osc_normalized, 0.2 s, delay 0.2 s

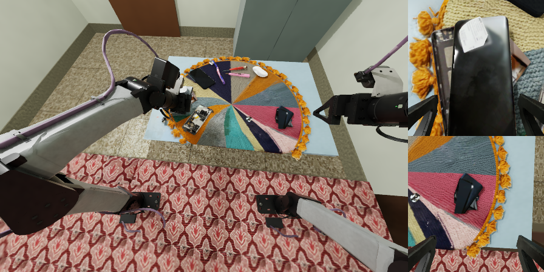R 273 -358 172, 46 0 -89, -2 -100 -1, 88. L 415 135 36, 55 -10 -83, -18 -98 0, 88. Camera 88 7 459, 36 3 -93, 2 -100 -2

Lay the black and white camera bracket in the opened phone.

[0.000, 0.000, 0.000, 0.000, 0.000, 0.000, -1.00, -0.020, -0.021, 0.173, -0.051, -0.094, -0.009, -0.97]
